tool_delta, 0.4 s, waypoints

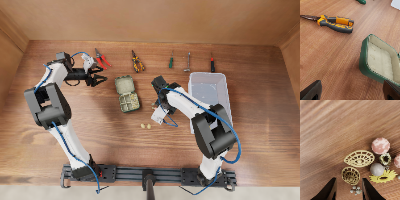R 87 835 287, 6 99 9, -83 0 55, 28. L -244 762 448, 82 48 30, 44 -19 -88, 68. Camera 857, 0 93 37, 100 0 0

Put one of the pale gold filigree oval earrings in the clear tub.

R501500510500500501499 L501500499500500501501
